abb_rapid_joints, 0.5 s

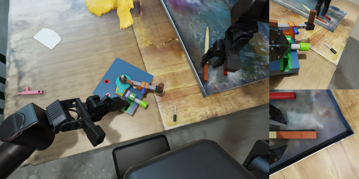R joints 45 -155 10 -82 1 -45 7, 422 -414 41, 0 1 -100, 43 90 1, 45. L joints -35 73 -50 -134 -4 -11 -41, 318 44 114, 13 -78 -61, -50 48 -72, 2. Camera 170 38 709, 31 -8 -95, -25 -97 0
T_ROB_R: MoveAbsJ [44.6,-155.3,9.6,-81.6,0.8,-45.3,7.3], vmax, fine, tool0;
T_ROB_R: g_MoveTo 44.7;
T_ROB_L: MoveAbsJ [-35.0,73.4,-49.9,-133.6,-4.4,-10.9,-40.8], vmax, fine, tool0;
T_ROB_L: g_MoveTo 1.9;

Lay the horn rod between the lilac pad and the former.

T_ROB_R: MoveAbsJ [45.7,-155.1,9.3,-81.8,1.0,-44.2,7.1], vmax, fine, tool0;
T_ROB_R: g_MoveTo 45.2;
T_ROB_L: g_MoveTo 2.1;
